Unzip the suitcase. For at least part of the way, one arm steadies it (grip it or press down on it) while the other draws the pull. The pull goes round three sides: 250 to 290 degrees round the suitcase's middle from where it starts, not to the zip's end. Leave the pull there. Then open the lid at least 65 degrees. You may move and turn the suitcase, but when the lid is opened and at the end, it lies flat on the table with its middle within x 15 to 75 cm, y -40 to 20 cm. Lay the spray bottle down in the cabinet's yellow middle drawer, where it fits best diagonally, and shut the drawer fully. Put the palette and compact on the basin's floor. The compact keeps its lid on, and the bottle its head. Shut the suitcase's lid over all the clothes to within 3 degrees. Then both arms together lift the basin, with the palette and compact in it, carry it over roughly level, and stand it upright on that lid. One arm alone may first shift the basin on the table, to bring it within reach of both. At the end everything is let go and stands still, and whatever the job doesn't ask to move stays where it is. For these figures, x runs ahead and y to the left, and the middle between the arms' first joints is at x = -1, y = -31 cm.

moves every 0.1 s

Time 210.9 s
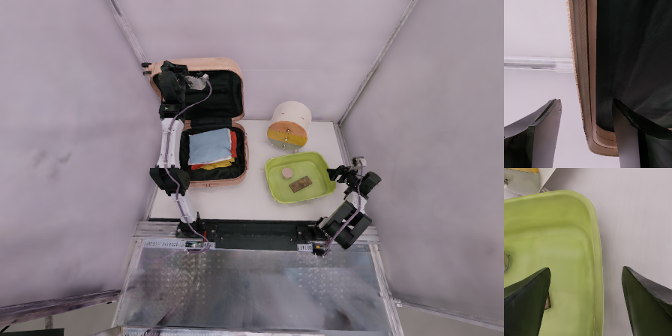C561 R609709367477525594596522518064 L416614438491493599500600507031

L499498497499500499460
L499498497500500499482
L499495497501500499489
L499492496502500500494
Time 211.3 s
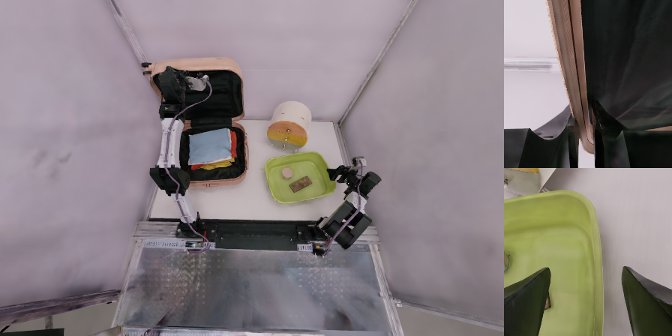C561 R609709367477525594596522518064 L416616438491495599500600505007

L499492496502500499494
L499492496502500500494
L499493496
L499492496
L500498486503500500494
L501504475505500500494
L502506460506499500494
L502508449503499500495
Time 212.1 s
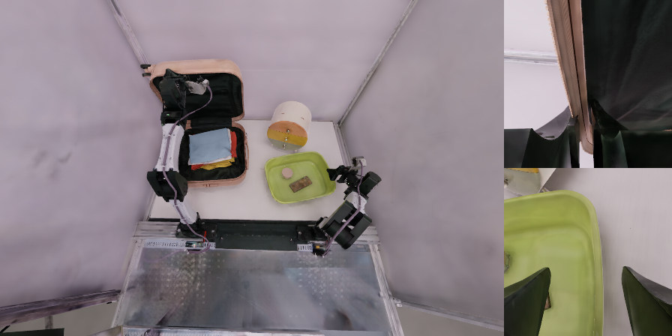C561 R609709367477525594596522518064 L417616433492486599500599514006

L503509452
L503512450500498500494
L503514449500498500494
L502515450501498500493
